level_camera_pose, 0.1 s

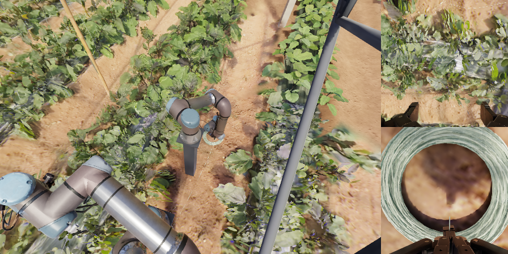R 273 1806 1044, 3 98 -19, 99 0 14, 2. L -556 727 170, -43 89 15, -30 1 -95, 88. Camera 1941, 0 83 55, 100 0 0
R568952511503598481599500514002 L361682293457589515470501405088

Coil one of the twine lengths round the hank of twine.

R568951511503598481599500514000
